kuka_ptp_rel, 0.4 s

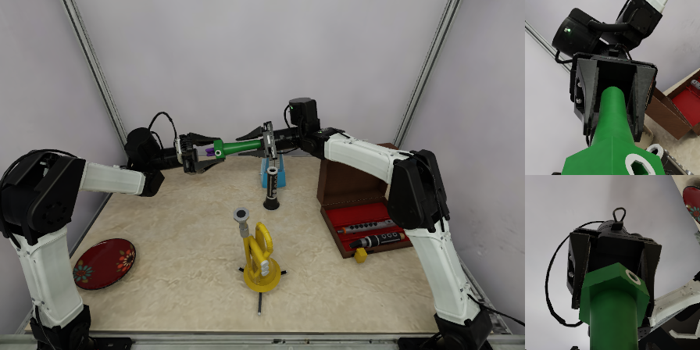R joints 35 132 121 -4 -62 114, 410 62 277, -12 99 -12, -60 -17 -78, 37. L joints -16 110 64 62 66 27, 401 128 271, 12 -99 12, -73 -17 -67, 50. Camera -170 7 659, 77 0 -64, 0 -100 0

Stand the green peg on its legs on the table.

R: GRIP(18.0)
L: GRIP(46.8)
